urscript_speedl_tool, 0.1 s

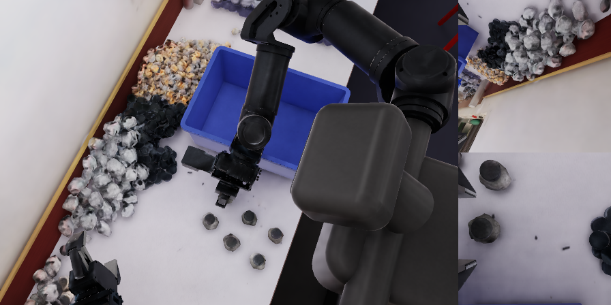R -6 1111 313, -11 99 3, 38 2 93, 68. L -275 892 139, -19 48 85, -37 -84 39, 105. Camera 1195, 0 93 36, 100 0 0

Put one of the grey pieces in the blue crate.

speedl(in_tool([0.006, -0.003, -0.012, 0.00, 0.00, 0.00]), a=5) # right
rq_move(93) # right
speedl(in_tool([0.000, 0.000, 0.000, 0.00, 0.00, 0.00]), a=5) # left
rq_move(4) # left
